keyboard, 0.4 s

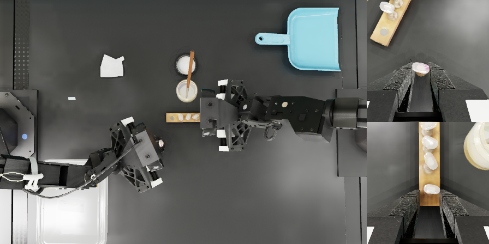R 54 764 36, -54 84 0, -1 0 100, 20. L -63 737 -26, 59 76 26, 43 -2 -90, 11. Camera 778, -1 100 3, 100 1 0

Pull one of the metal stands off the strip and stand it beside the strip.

R> x20 L> a1 f11 s4 q1 x11
